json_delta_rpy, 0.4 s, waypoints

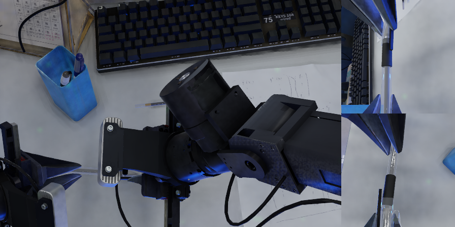R 273 80 111, 15 67 -73, 98 -1 20, 15. L 278 168 105, 50 -74 -44, -62 4 -78, 10. Camera -5 0 715, 52 5 -85, 1 -100 -6

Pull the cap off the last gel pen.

{"right": {"position": {"x": 17.8, "y": -38.5, "z": -44.0}, "rotation": {"roll": -4.2, "pitch": 0.0, "yaw": -1.4}, "grip": 0.00}, "left": {"position": {"x": 9.1, "y": 17.3, "z": -9.4}, "rotation": {"roll": 2.6, "pitch": 0.4, "yaw": 4.1}, "grip": 0.00}}
